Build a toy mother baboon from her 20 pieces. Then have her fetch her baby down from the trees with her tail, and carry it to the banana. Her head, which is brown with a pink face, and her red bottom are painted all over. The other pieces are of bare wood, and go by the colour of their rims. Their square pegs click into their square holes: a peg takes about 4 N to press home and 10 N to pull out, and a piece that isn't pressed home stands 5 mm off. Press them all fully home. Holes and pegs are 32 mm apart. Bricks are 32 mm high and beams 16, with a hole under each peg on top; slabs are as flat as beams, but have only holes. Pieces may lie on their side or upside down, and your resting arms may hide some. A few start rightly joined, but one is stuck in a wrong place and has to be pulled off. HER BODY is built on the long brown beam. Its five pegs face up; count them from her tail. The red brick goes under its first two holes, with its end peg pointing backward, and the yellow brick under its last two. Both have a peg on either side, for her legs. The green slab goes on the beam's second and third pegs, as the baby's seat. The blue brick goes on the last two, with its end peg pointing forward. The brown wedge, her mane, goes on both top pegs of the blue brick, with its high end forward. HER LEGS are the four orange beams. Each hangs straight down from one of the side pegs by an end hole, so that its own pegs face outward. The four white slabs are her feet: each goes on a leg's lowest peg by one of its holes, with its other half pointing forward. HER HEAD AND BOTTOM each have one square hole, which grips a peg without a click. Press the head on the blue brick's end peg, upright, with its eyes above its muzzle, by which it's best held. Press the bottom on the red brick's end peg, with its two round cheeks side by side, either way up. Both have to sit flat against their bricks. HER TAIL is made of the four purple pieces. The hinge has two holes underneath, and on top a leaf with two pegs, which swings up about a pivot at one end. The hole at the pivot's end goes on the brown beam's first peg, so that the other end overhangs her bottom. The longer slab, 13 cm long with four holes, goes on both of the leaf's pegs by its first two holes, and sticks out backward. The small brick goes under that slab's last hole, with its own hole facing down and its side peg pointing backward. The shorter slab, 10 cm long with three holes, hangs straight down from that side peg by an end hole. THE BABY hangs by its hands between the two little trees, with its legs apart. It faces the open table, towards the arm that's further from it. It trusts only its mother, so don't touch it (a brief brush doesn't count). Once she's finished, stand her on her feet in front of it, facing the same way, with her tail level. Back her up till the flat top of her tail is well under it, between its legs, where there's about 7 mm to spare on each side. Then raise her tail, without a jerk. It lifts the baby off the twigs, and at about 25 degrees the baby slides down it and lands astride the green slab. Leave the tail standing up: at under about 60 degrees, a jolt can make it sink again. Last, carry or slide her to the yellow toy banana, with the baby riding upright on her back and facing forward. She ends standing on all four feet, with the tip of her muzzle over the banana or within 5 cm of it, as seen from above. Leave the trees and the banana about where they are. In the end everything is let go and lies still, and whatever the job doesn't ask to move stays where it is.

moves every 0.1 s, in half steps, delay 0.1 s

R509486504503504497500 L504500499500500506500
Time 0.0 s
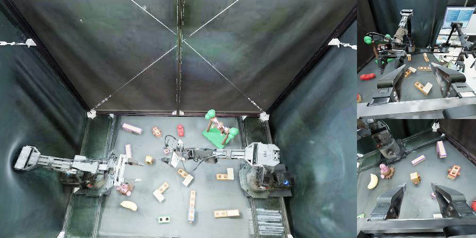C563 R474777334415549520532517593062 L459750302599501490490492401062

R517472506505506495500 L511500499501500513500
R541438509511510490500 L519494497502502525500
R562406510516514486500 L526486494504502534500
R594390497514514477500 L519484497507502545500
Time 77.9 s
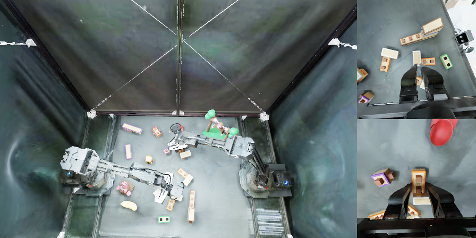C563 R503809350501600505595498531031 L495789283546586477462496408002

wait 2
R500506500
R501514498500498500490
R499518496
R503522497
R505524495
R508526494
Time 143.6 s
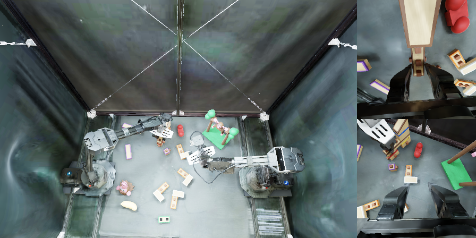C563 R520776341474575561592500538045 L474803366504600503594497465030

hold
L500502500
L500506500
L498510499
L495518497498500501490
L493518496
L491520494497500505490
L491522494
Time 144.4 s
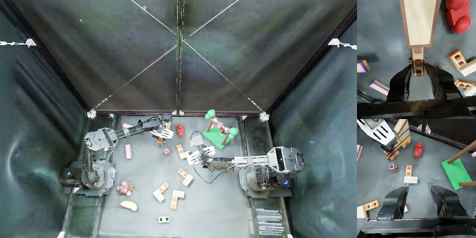C563 R520776341474575561592500538045 L474804366504600503594497465030

L491526494
L491526494
L489526493
L490524491497500505490
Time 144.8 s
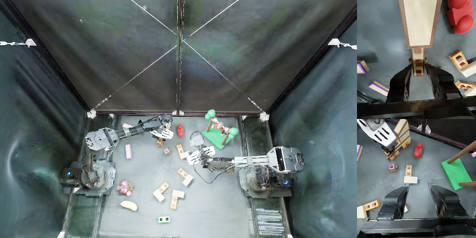C563 R520776341474575561592500538045 L474805366504600503594497465030

L491522494
L491522494
L491524494
L495516495497500503490
L497510497499500502490
L498504499500500500490
L498506499
L499506498
L499506498
L499506498
L499506498
L499506498
L496506499
L496506499
L496506499500500500522
L498506499500500500522
L498506499500500500518
L498504499
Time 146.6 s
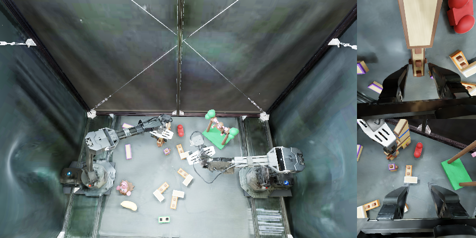C563 R520776341474575561592500538045 L474806366504600503594497465051

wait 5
L501496498
L500490500
L500476500
L499460502
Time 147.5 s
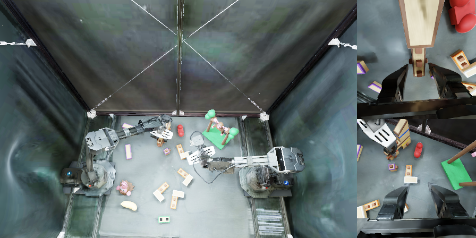C563 R520776341474575561592500538045 L473806365502600502594499465051

L505440514516498496500
L509422527529496491500
L517414538548498482500
L518414542559500478500
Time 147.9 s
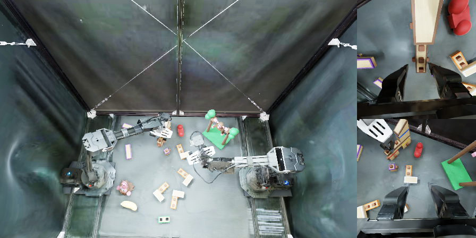C563 R520776341474575561592500538045 L473798369504599516595501468051

L521430537558506476500
L523446531552510474500
L521470524536508480500
L516484517522508485500
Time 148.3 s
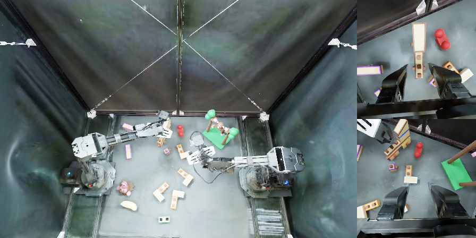C563 R520776341474575561592500538045 L477791375517588544594499465051

L510492511511504490500
L506494510505502495500
L502490507
L501490504
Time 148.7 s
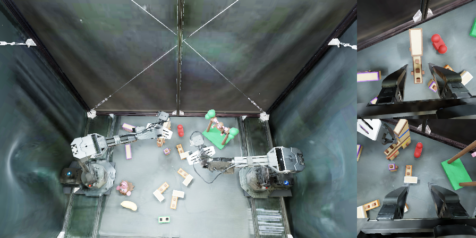C563 R520776341474575561592500538045 L478792376520586547593498463051

L501490504
L501490504
L501490504
L501490504
L501490504
L501490504
L501492502
L501492502
L501494502
L501494502
L501496502
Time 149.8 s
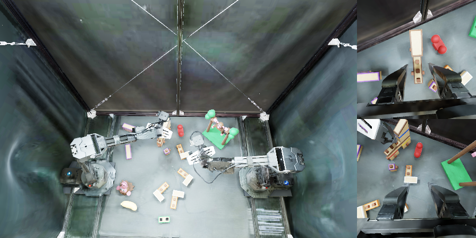C563 R520776341474575561592500538045 L478791376521585548593498463051

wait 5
L503516505
L505532512
L503550513
L499566512
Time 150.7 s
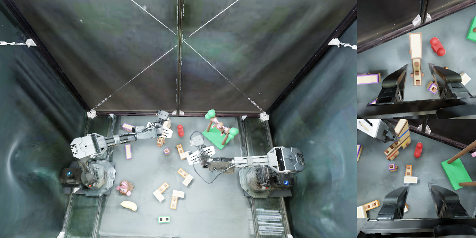C563 R520776341474575561592500538045 L480792378523584549593496463051

L497574510
L496578509497500505500
L494578509496500507500
L492578508496500507500
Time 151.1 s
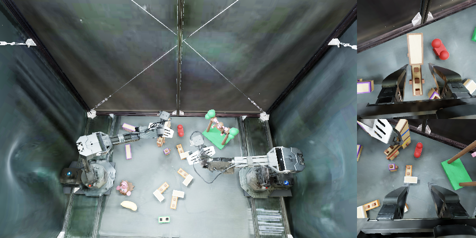C563 R520776341474575561592500538045 L481800382524584549593495463051

L490574506496500507500
L491570504496500507500
L490556499496500507500
L488548497496500507500
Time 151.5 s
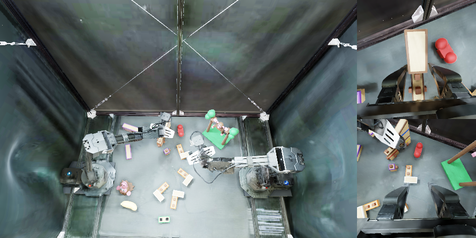C563 R520776341474575561592500538045 L482807384523584549593496463051

L489536495497500505500
L489530493497500505500
L487528493496500507500
L488530491496500507500
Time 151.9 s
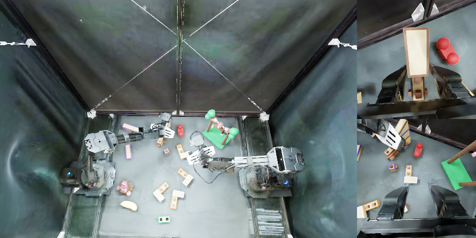C563 R520776341474575561592500538045 L482809384524584550593495463051

L487528493496500507500
L488526491497500505500
L490522491497500505500
L491514496
L497506497
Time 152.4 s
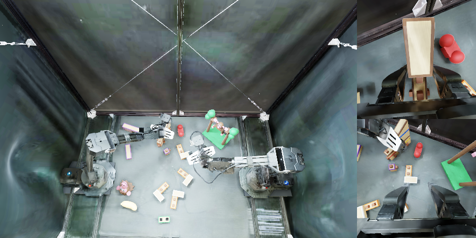C563 R520776341474575561592500538045 L481811384522585548593497464051

L497506497
hold
hold
hold
